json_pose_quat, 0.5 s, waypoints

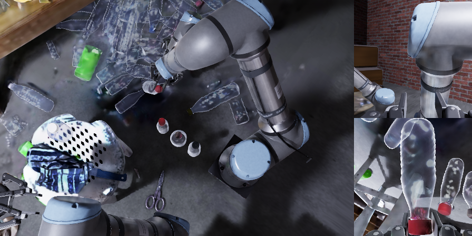R 423 -310 242, -6 77 -64, -85 -38 -38, 33. L 372 215 789, -84 -53 8, -53 85 5, 40. Camera 91 15 1844, 12 -17 -98, -80 -60 0
{"right": {"position": [0.423, -0.310, 0.242], "rotation": [0.359, -0.798, 0.428, 0.229], "gripper": 0.033}, "left": {"position": [0.372, 0.215, 0.789], "rotation": [0.710, 0.206, -0.647, 0.186], "gripper": 0.040}}

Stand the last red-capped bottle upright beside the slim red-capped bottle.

{"right": {"position": [0.430, -0.223, 0.228], "rotation": [0.305, -0.689, 0.525, 0.397], "gripper": 0.000}}
